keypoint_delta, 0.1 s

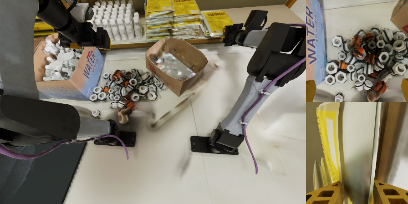R 400 420 655, -10 42 90, 2 91 -42, 27. L -236 261 371, 2 89 46, 100 1 -7, 93. Camera 482, -4 89 45, 100 5 0

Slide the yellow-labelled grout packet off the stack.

R506485488498471512502522492
